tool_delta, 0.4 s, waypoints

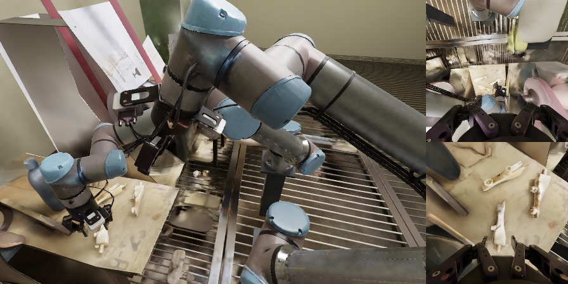R -402 697 411, 0 100 0, 94 0 33, 60. L -133 321 356, -46 88 10, -26 -2 -96, 88. Camera 768, -1 62 79, 100 1 0

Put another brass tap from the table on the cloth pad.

R497502557499500500501 L500500500500500500501
